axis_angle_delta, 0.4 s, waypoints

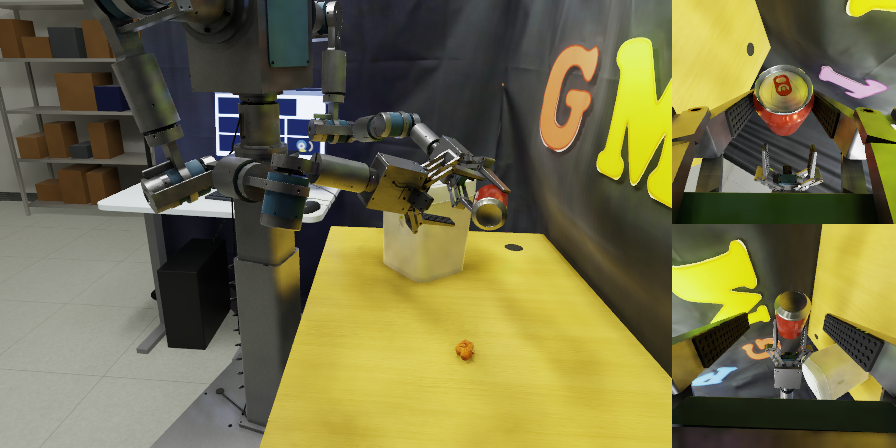R 527 -190 374, 64 71 -29, -42 1 -91, 92. L 572 -91 342, 64 -70 -32, 43 -2 90, 64. Base. Camera 591 -1023 620, -34 88 -34, 93 36 0

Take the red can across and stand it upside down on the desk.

right position: 3.8 4.3 -2.4; rotation: -0.08 0.74 0.66 0.3
left position: 0.0 0.0 0.0; rotation: -0.93 0.06 -0.36 0.1; gripper: 2.3
base: 0.0 0.0 -0.2
